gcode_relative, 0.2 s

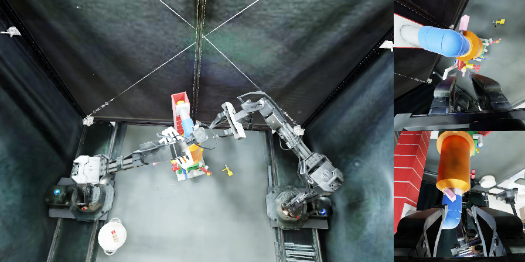R 219 -79 368, -22 70 -68, -94 -33 -4, 35. L 155 61 352, 44 -3 -90, -75 -56 -35, 26. Camera -207 7 1226, 44 -2 -90, 4 -100 4

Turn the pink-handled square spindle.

T1 G91 G1 X5.5 Y3.4 Z-1.9 A0.7 B1.1 C-0.4 S34.4
T2 G91 G1 X0.0 Y0.2 Z0.4 A0.0 B0.0 C0.0 S26.3
